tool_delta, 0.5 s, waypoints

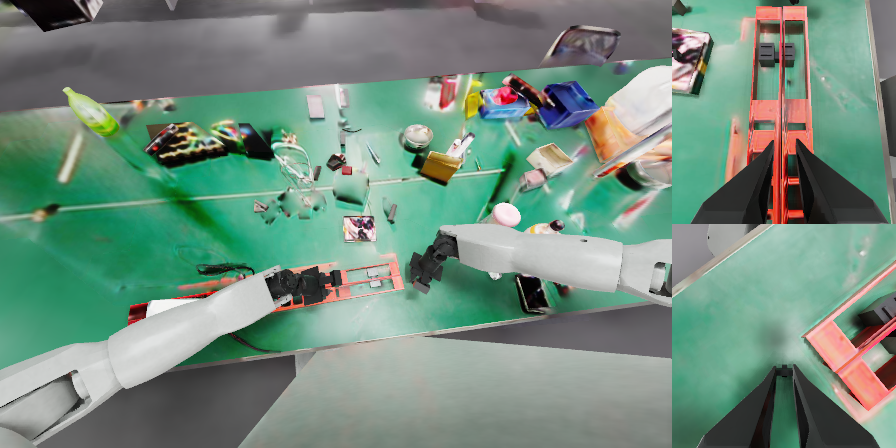R 273 826 152, -22 90 -38, -87 0 50, 19. L -22 783 124, 56 82 9, 16 0 -99, 25. Base. Head -8 66. Camera 848, 0 91 41, 100 0 0

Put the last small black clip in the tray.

R508512456484499535495 L500500500500500500501 B500500500
